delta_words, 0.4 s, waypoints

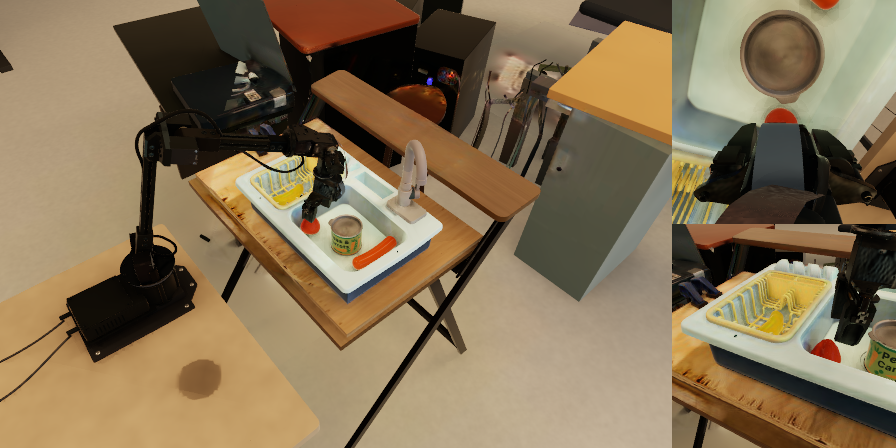R -40 709 717, -15 99 -2, -47 -9 -88, 50. Camera 808, 0 73 69, 100 0 0

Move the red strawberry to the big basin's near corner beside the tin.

R left 7 down 48 away 1 tipaway 0 open 1
